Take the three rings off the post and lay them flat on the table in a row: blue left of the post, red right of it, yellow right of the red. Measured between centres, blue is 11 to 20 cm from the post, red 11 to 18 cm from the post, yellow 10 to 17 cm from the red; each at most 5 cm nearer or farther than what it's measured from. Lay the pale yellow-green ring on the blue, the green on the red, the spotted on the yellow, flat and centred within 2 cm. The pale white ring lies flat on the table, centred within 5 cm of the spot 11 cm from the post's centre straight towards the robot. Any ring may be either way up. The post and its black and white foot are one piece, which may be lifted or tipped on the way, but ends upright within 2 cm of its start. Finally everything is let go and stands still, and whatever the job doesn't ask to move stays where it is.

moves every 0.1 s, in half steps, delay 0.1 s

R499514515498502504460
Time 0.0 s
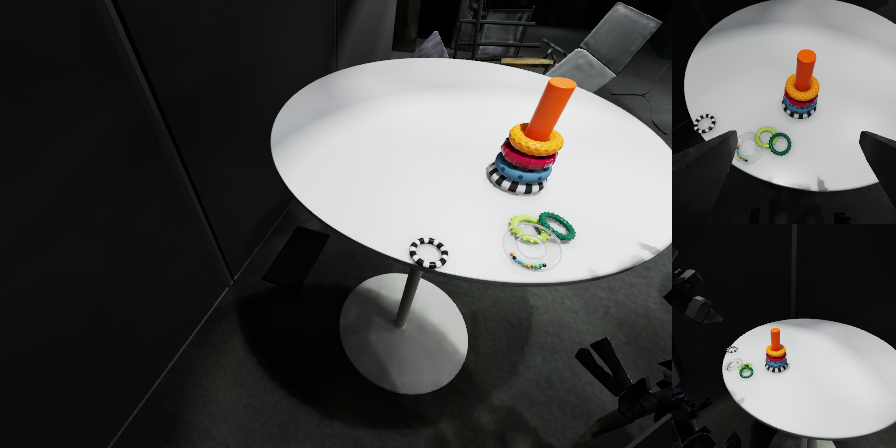C546 R608523325464565568589500547087

R497526528496504507460
R498552553494508513461
R496568570491510518483
R496580583490512520500
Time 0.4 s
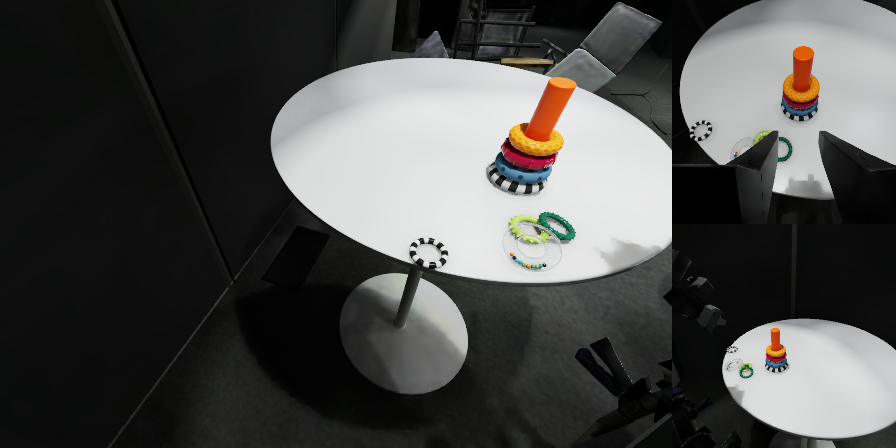C546 R608530332463565567590506543031

R496580588489514521500
R495582589489514521500
R496582588487514521500
R497580586487512521500
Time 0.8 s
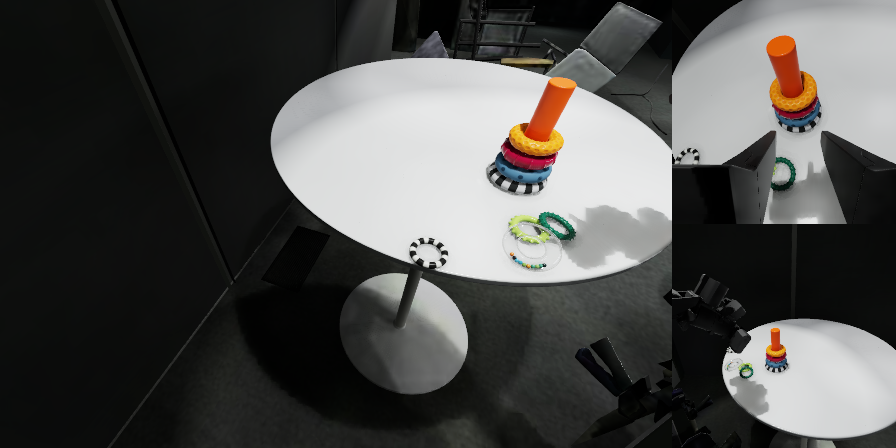C546 R607547349461565566592522533031

R497578586489512521500
R495566572491510518500
R497554559493510514500
R497534541495506511500
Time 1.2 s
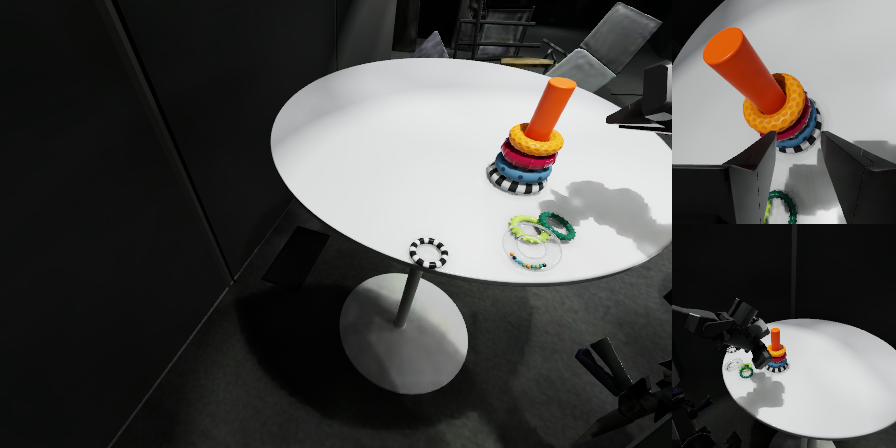C546 R607563365458565564590536523031

R498522530496504507500
R498510513
R500502504
hold
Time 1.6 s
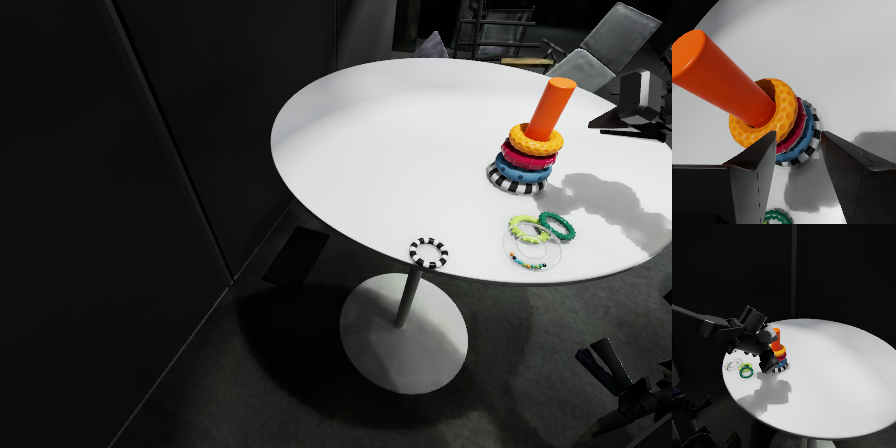C546 R607567369457565563589540520031

hold
R487510516
R478522534
R472530546
R472532551
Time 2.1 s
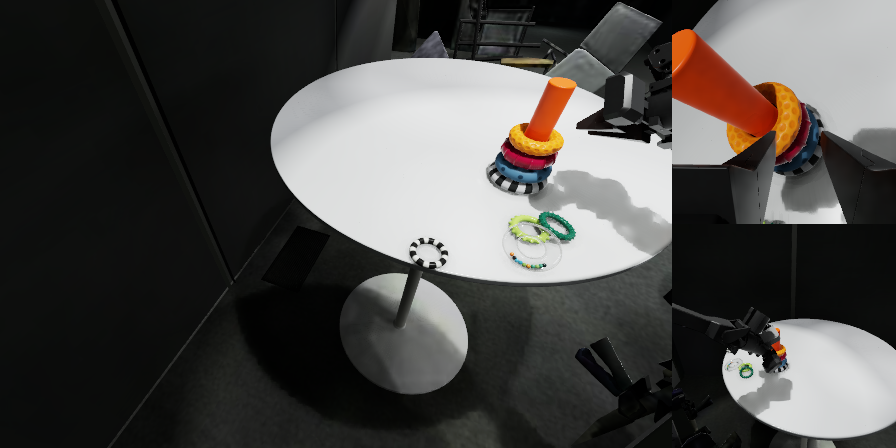C546 R604570373457565563589540520031

R478528540
R484520528
R491508513
R496504504
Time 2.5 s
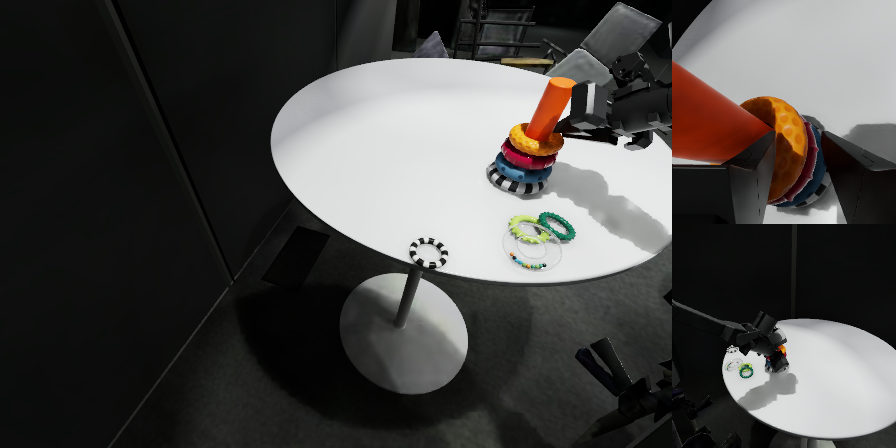C546 R600575380457564563589540520032

hold
hold
hold
R500500500500502500481
R500500500500502500481
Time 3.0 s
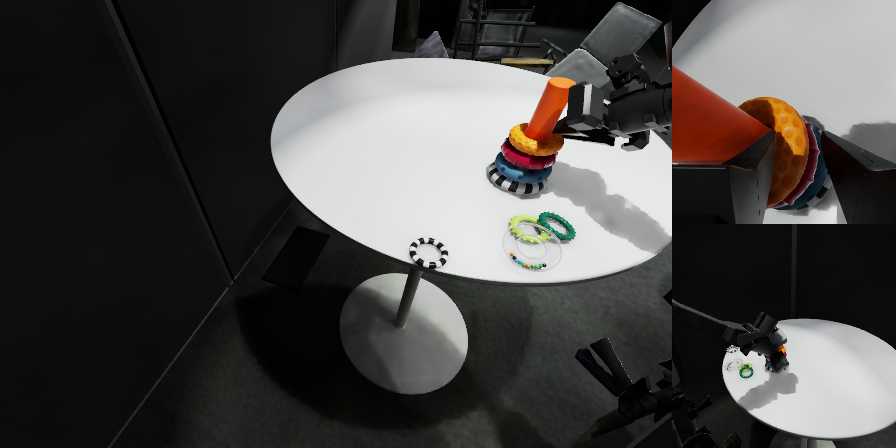C546 R600576381457564563589540520027

R500500500500500500492
R501502498500500500494
R503500499500500500494
R500500500500500500494
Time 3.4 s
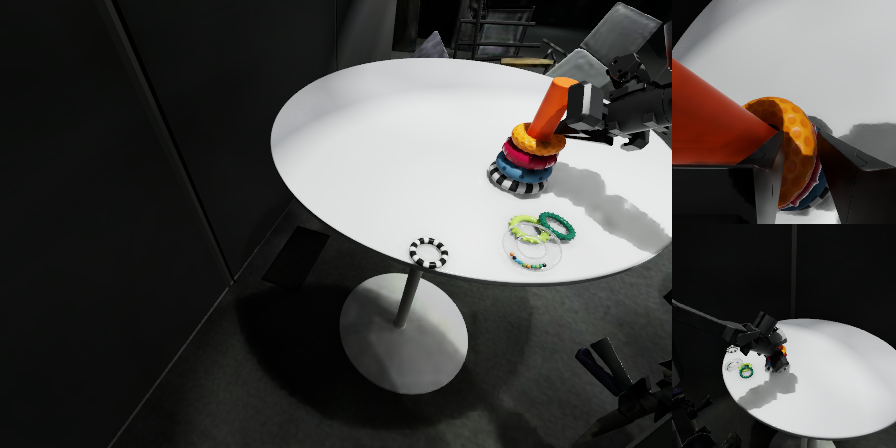C546 R600576380457564563589541520020

R496474498500500500504
R495450497
R495410497
R496380498
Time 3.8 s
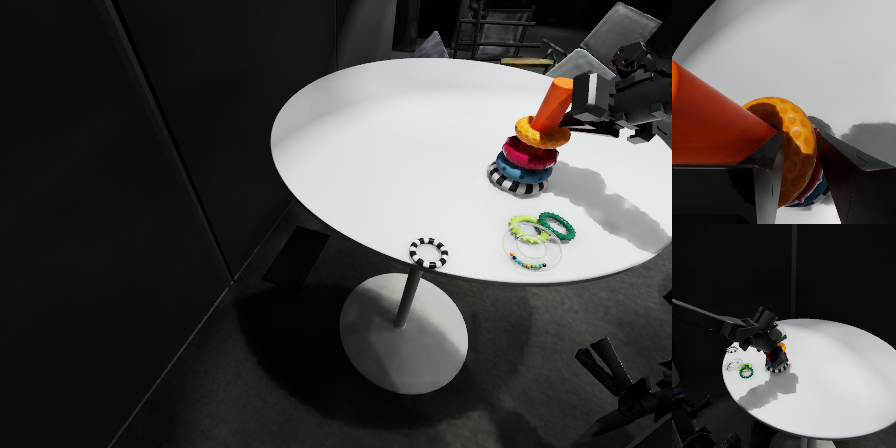C546 R599570380457565563590540519020

R501378498
R501392498
R501426498
R499450497
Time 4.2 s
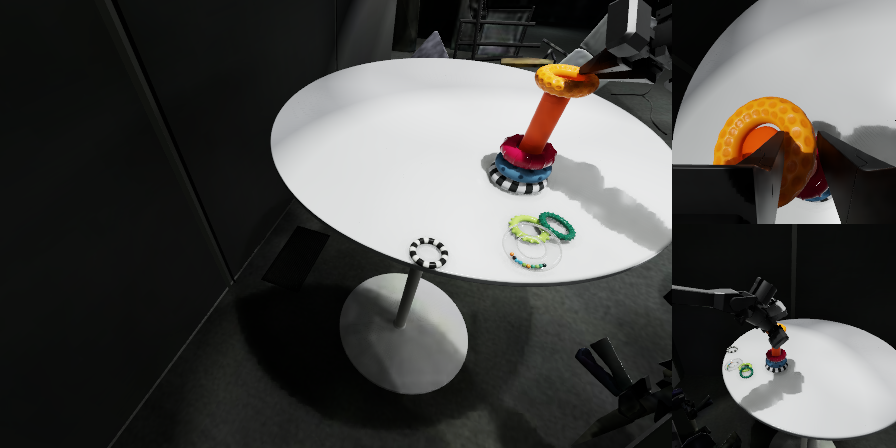C546 R599548380457565563590540519020

R498478499
R497492501
hold
hold
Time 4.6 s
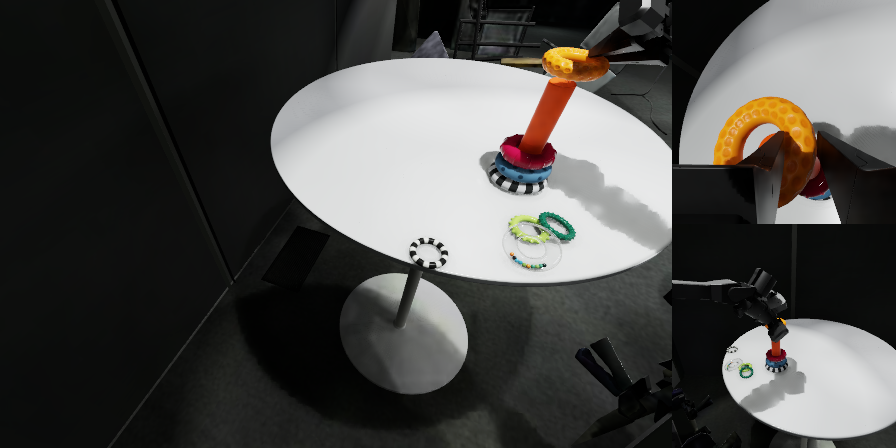C546 R599544380458565563590540519020

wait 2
R520500505500504500500
R539500511500508500500
R575506520501516498500
R597512529501522498500
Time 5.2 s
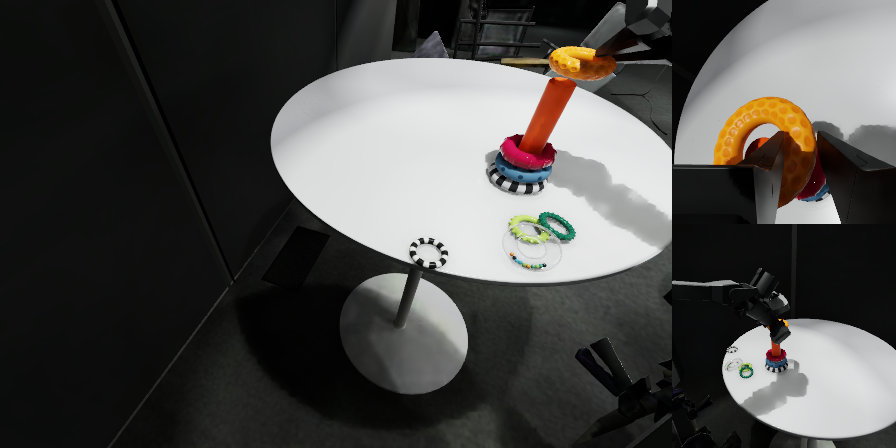C546 R604544382460565565590540516020

R611530533501526498500
R613544533501526498500
R605566531499524497500
R597580529499522497500
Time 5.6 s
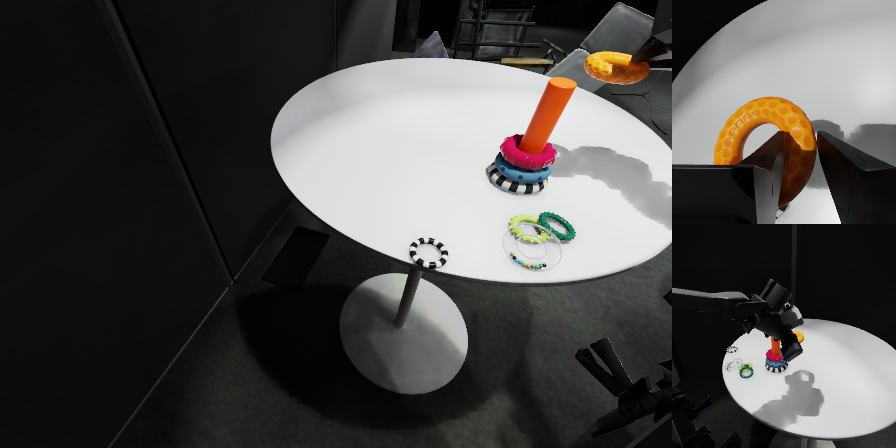C546 R626550388473565571592539500020

R589592527499520497500
R586596525499518497500
R586596525499518497500
R586596525499518497500
